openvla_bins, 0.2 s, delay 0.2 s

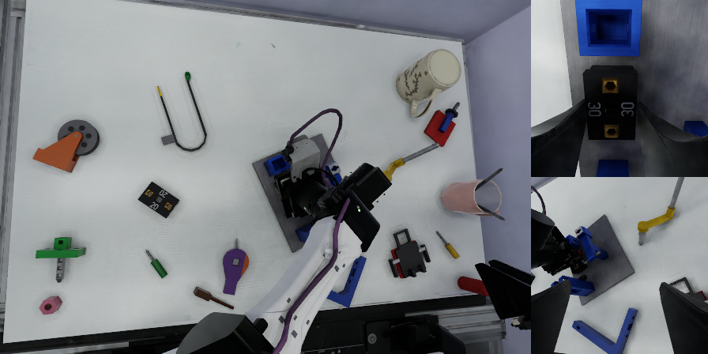R 383 154 522, -28 -86 43, 72 10 68, 82. L 54 31 690, -41 -36 84, 88 -40 26, 46. Camera 700, 23 -12 -97

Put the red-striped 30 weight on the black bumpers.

128 128 128 128 128 128 255 128 128 128 128 128 128 23
